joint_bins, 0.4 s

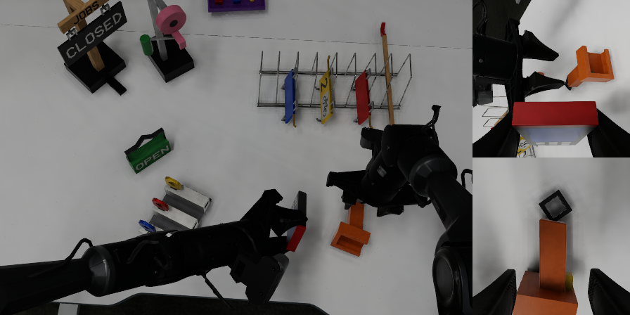R joints 6 105 -62 3 54 13, 307 -261 82, -6 6 -100, -15 -99 -5, 52. L joints -61 99 -54 21 -10 49, 219 -123 194, 36 -78 -51, -55 26 -79, 48. Camera 4 -54 954, 40 3 -92, 7 -100 0

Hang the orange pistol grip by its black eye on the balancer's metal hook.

129 148 141 129 95 128 109 128 128 128 128 128 128 13
